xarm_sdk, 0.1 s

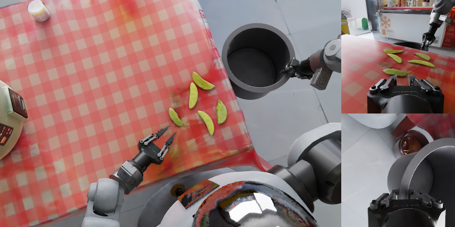R 250 -527 -95, 29 19 -94, 78 52 34, 19. L 283 -74 23, 25 -89 -37, -96 -27 0, 26. Camera 103 49 1256, 18 -12 -98, -56 -83 0
right.set_servo_cartesian([250.0, -527.5, -95.5, 159.9, -0.1, 123.5])
right.set_gripper_position(157)
left.set_servo_cartesian([283.0, -73.7, 23.1, -180.0, -68.2, -74.5])
left.set_gripper_position(216)

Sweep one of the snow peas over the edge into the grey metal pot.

right.set_servo_cartesian([251.0, -523.4, -95.6, 160.0, -0.1, 123.5])
right.set_gripper_position(0)
left.set_servo_cartesian([282.8, -73.4, 22.9, -180.0, -68.2, -74.5])
left.set_gripper_position(213)
